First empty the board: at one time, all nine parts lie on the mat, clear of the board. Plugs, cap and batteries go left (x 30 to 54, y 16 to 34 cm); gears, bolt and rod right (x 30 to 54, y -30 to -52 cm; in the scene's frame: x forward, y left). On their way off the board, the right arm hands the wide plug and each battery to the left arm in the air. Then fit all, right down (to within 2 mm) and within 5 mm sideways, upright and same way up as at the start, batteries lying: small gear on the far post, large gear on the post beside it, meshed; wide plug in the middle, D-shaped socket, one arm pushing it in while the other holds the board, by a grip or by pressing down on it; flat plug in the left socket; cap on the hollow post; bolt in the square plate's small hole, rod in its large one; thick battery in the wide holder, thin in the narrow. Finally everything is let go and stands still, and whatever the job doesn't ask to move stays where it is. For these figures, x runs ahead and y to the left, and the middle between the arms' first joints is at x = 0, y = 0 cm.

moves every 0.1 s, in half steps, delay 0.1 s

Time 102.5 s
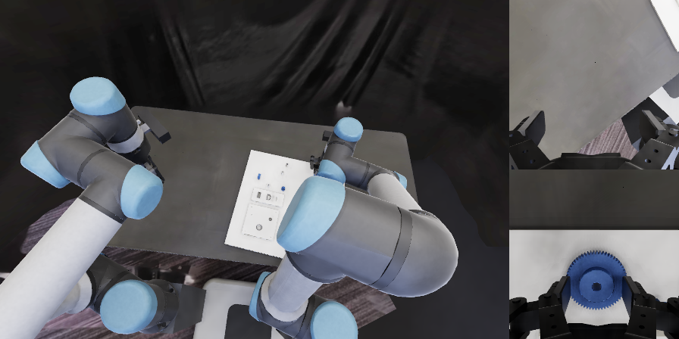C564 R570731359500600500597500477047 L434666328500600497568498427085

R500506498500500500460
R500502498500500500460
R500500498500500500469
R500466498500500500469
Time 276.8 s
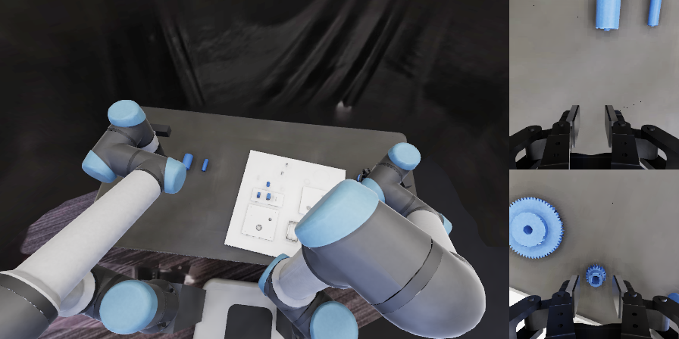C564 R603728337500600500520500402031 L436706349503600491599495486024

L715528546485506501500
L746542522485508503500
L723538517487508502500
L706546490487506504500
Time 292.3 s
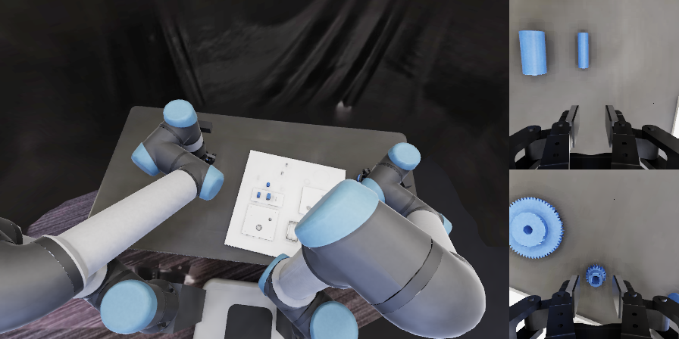C564 R603728337500600500520500402031 L451709354500600500599500484025

L331488426500494500500
L342494410500494500500
L312494379498492500500
L366500396498494500500
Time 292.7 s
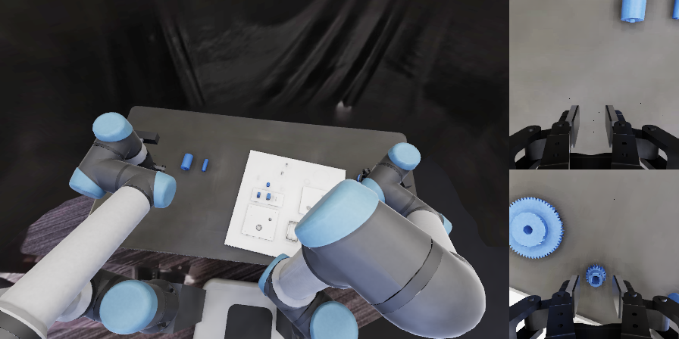C564 R603728337500600500520500402031 L417705339500600500599500488025

L420506429
L464506464
L492506488
L499506494
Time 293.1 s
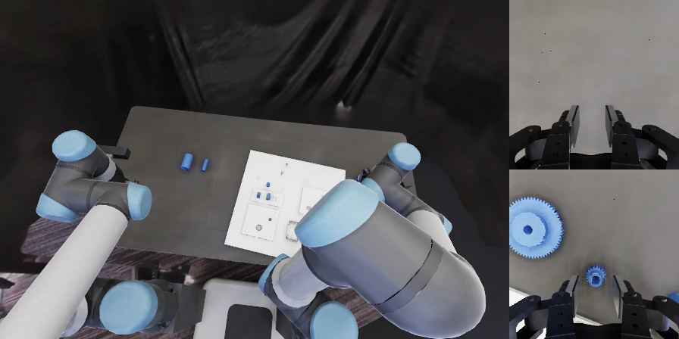C564 R603728337500600500520500402031 L403705328500600500600500490025

L499506496
L499506496
L499506496
L499506496
L499506496
L498504498
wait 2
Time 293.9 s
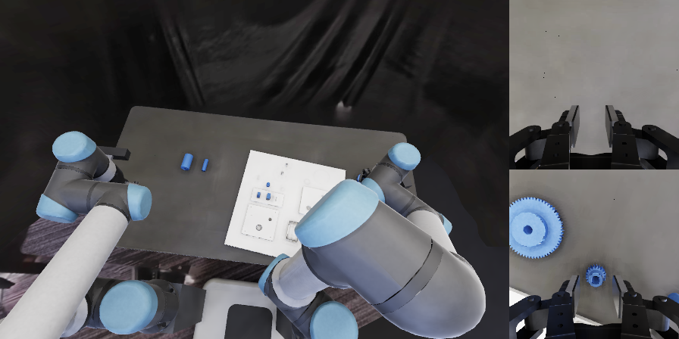C564 R603728337500600500520500402031 L403705328500600500600500491025

hold
R500508500
R500516500
R498518500
R498516500
R498516500
R498516500
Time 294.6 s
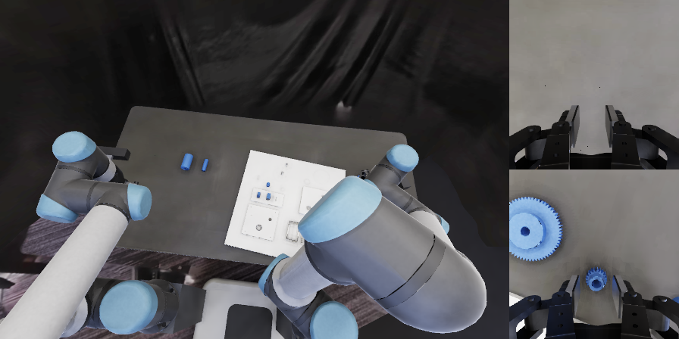C564 R603731337500600500520500402031 L403706328500600500600499491025

R498514498
R498512498
R498508498500500500469
R498504500500500500469
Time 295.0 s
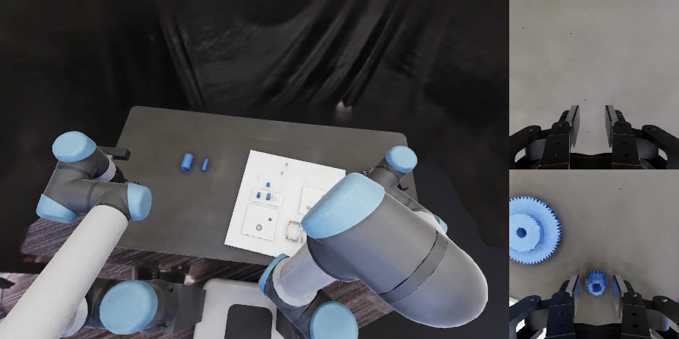C564 R603732337500600500520500402030 L403706328501600500600499491025

R496500497500500502470
R498498500500500502485
R498478500500500500486
R500458500500500500486
